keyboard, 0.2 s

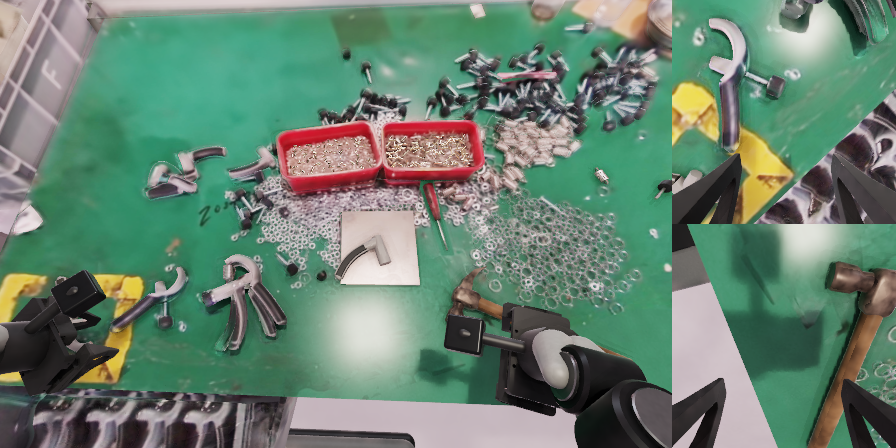R 226 528 16, 0 100 0, 26 0 97, 74. L -362 519 44, 25 95 17, 67 -5 -74, 59. Camera 654, -3 92 39, 100 3 0

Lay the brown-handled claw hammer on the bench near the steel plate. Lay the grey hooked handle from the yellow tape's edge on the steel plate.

R> d8 f5 w13 e2 x1 L> a16 f6 i3 q16 l3 x3
